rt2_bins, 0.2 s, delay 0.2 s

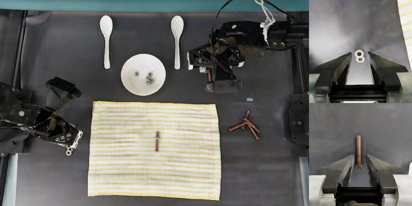R 169 -150 26, 1 0 -100, -8 100 0, 18. L -38 280 20, -1 -1 -100, -37 -93 1, 24. Camera -162 6 797, 27 1 -96, 2 -100 -1

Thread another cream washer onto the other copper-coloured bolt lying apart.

0 129 126 125 128 128 126 179 127 129 125 127 128 127 151
